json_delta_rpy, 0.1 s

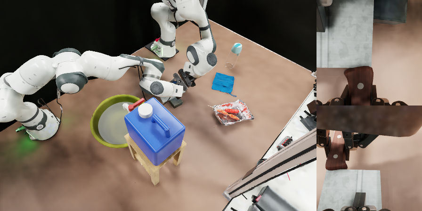R 371 253 58, -12 66 -74, 94 -16 -30, 1. L 340 353 53, -46 4 -89, -88 14 46, 28. Camera 842 -366 1004, -41 39 -82, 68 73 0

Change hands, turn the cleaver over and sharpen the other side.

{"right": {"position": {"x": -7.4, "y": 1.3, "z": 0.6}, "grip": 0.00}, "left": {"position": {"x": -7.4, "y": 1.4, "z": 0.2}, "grip": 0.00}}
